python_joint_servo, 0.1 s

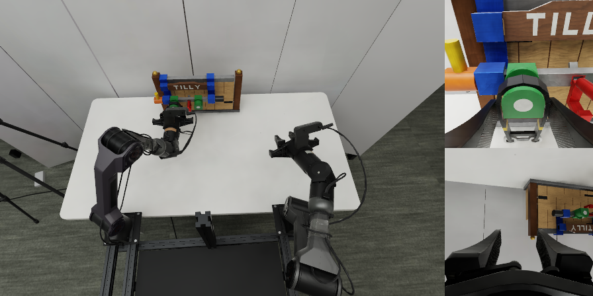R joints -21 36 -21 53 37 -65, 233 -280 239, 85 19 -49, -22 97 0, 46. L joints -38 122 -50 -40 -61 15, 457 123 134, 98 -2 -18, -2 -100 0, 51. Camera -171 -48 936, 47 -2 -88, -5 -100 0
right.servo_j([-0.370, 0.632, -0.366, 0.931, 0.640, -1.143])
right.gripper.move(0.046)
left.servo_j([-0.658, 2.122, -0.866, -0.705, -1.071, 0.253])
left.gripper.move(0.051)

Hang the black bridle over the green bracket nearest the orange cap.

left.servo_j([-0.658, 2.125, -0.867, -0.704, -1.076, 0.250])
left.gripper.move(0.064)
